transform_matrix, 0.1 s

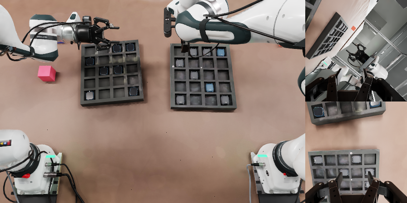R 490 -128 191, -1 0 -100, 100 -3 -1, 68. L 502 161 249, -6 -100 0, 64 -4 77, 57. Camera -91 3 1028, 34 1 -94, 0 -100 -1
right matrix: 0.027 1.000 -0.005 0.490 1.000 -0.027 -0.004 -0.128 -0.004 -0.005 -1.000 0.191; gripper: 0.068
left matrix: 0.765 0.641 -0.062 0.502 -0.047 -0.041 -0.998 0.161 -0.642 0.767 -0.001 0.249; gripper: 0.057

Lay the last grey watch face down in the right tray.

done
